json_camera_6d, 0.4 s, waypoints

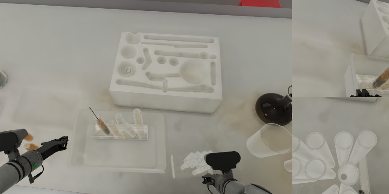R 243 299 761, 1 19 98, 100 -6 0, 2. L -291 152 718, 22 -18 96, 97 -8 -24, 5. Camera 860, -2 -44 -90
{"right": {"position": [0.243, 0.299, 0.761], "rotation": [-0.055, -0.980, 0.193, 0.998, -0.055, 0.003], "gripper": 0.002}, "left": {"position": [-0.291, 0.152, 0.718], "rotation": [-0.117, -0.980, -0.162, 0.968, -0.076, -0.239], "gripper": 0.005}}

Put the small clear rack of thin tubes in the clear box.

{"right": {"position": [0.253, 0.287, 0.753], "rotation": [-0.057, -0.980, 0.189, 0.998, -0.058, 0.003], "gripper": 0.000}, "left": {"position": [-0.291, 0.152, 0.718], "rotation": [-0.117, -0.980, -0.162, 0.968, -0.077, -0.238], "gripper": 0.005}}
